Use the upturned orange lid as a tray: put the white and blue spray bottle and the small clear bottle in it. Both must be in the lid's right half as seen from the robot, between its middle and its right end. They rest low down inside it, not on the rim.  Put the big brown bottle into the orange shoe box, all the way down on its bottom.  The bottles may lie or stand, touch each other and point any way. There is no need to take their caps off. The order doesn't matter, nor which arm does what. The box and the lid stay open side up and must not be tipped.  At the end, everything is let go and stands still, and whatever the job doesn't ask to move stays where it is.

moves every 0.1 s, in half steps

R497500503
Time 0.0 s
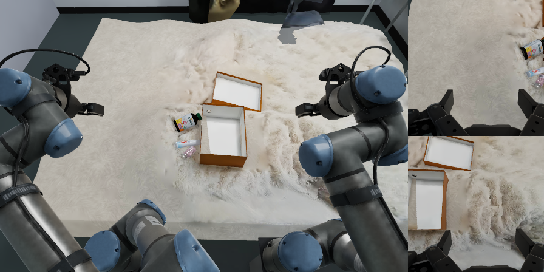C556 R583651373500588547600501498087 L402648372500586550600501499087

R489502515498504504500
R474506532499508506500
R459510551498514510500
R442514564499516513500
R429520578495520515500
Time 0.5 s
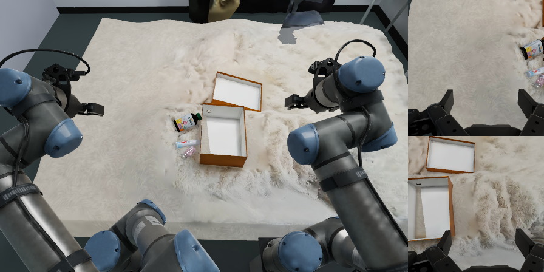C556 R575653382498589546599508490087 L402648372500586550600501499087

R414528586496524518500
R399536595493528519500
R385544597493530521500
R373554598492532523500
R364566596492534523500
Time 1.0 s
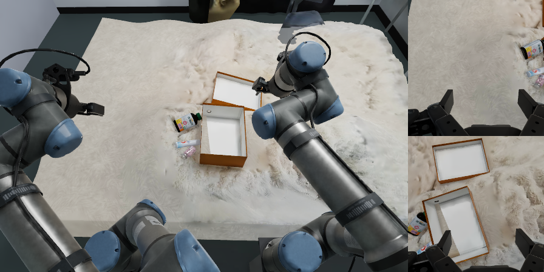C556 R551663404494591542592522467087 L402648372500586550600501499087

R354576592490534522500
R346584586490536522500
R342592575490536522500
R338600564489536519500
R342606553490536517500
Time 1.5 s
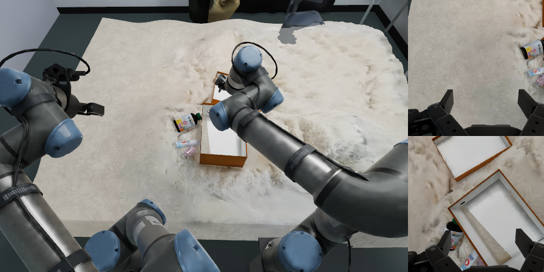C556 R516684421490593536574532441087 L402648372500586550600501499087

R344610543490534517500
R354612530491534516500
R365608521489530515500
R376604511490528513500
R392594505492524512500
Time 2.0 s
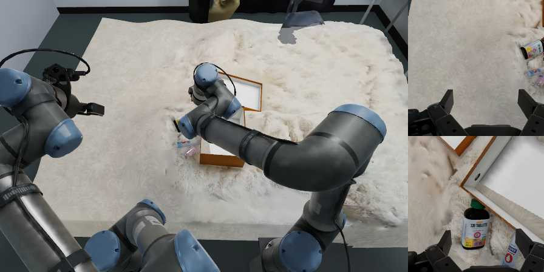C556 R485708427487594532553534422087 L402648372500586550600501499087

R405584500494522508500
R426568499495518506500
R445552499496514505500
R468532498498508504500
R486514498
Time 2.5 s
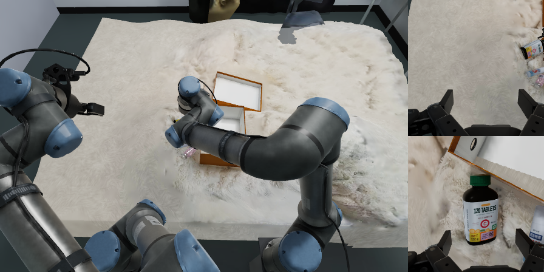C556 R471721426487594530543533416087 L402648372500586550600501499087

R494502499
hold
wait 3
R498512504
R498524508
R498532510
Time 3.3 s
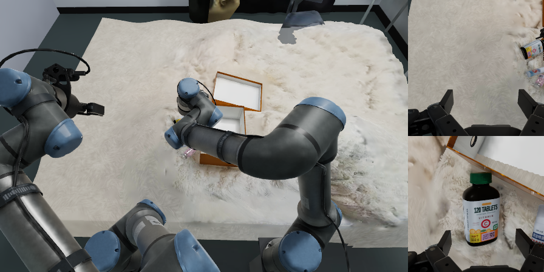C556 R470724427487594530542533416087 L402648372500586550600501499087

R499532511
R499522506
R498524508
R498524508500498500500
R498532510
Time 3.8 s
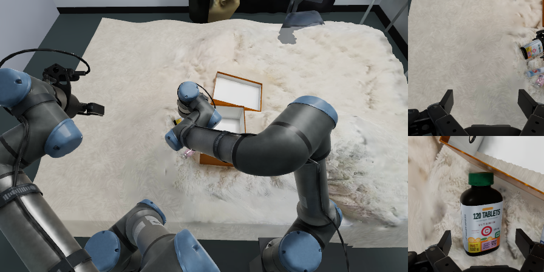C556 R470730429487594530543533416087 L402648372500586550600501499087

R497530512
R498522508
R498522508
R497524507
R495532511501498503500
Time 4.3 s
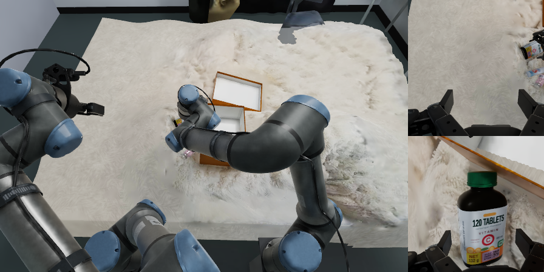C556 R469735431486594530543533416087 L402648372500586550600501499087

R497530512
R498522508
R500518504
R498512504
R498508504500500500460
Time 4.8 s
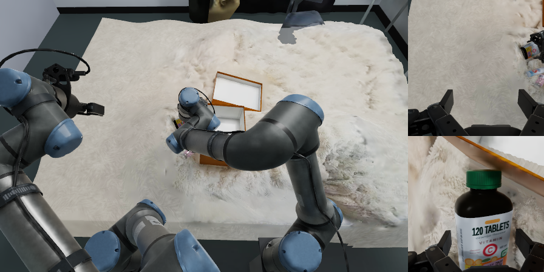C556 R469740432485594531544534417087 L402648372500586550600501499087

R501502503500500500460
R502500501500500500460
R502500501500500500460
R502500501500500500460
R502500501500500500460
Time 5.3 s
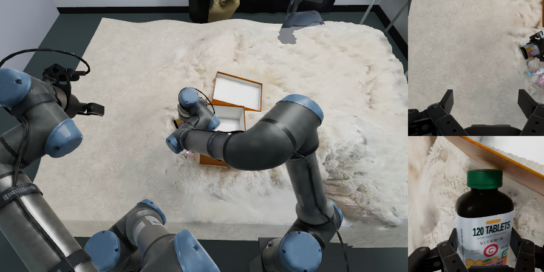C556 R468740432485594531544534417069 L402648372500586550600501499087

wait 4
R494458499
R487416500
R487378499498500499490
R495376497
R524384491492500498490
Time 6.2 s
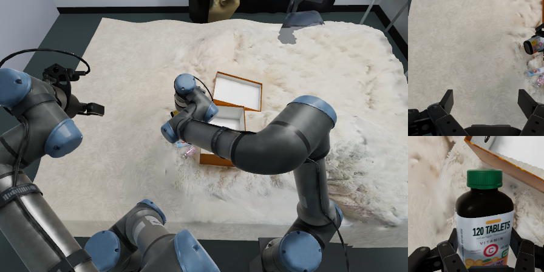C556 R467721432486595529544532416069 L402648372500586550600501499087

R548394487487500499490
R577406480484500497490
R585414477484500497490
R592424476484500497490
R594426477483500499490
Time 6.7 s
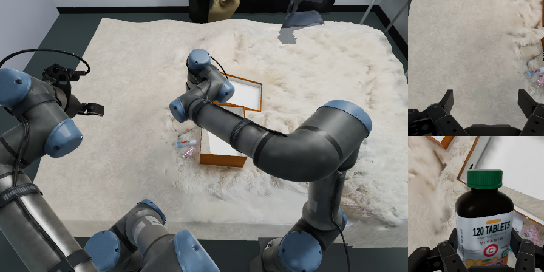C556 R484702427489598516545520413069 L402648372500586550600501499087

R597430476485500500490
R599430477487500499490
R561454486494500499490
R527476495
R500496500
